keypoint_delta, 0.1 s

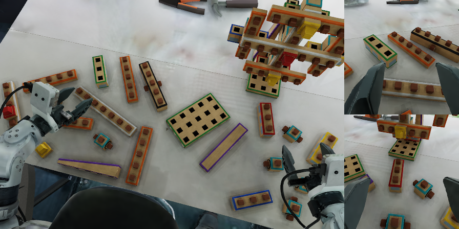R 291 543 142, -6 32 95, 100 1 6, 82. L -229 564 283, 52 33 79, 84 -5 -54, 55. Camera 687, 0 92 38, 100 0 0

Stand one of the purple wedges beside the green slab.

R500500500496500500504500500 L540524504509504487505509496
